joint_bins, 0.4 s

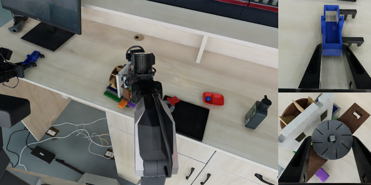R joints 16 98 -67 7 6 -4, 397 -215 123, 75 32 -58, 39 -92 0, 56. L joints 0 113 -36 -53 -6 5, 455 325 21, 93 -10 -35, -11 -99 0, 29. Camera -140 -330 704, 62 11 -78, 20 -98 2

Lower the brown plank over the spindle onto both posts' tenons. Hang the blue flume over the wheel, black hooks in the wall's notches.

128 128 131 126 128 129 107 128 128 128 128 128 128 41
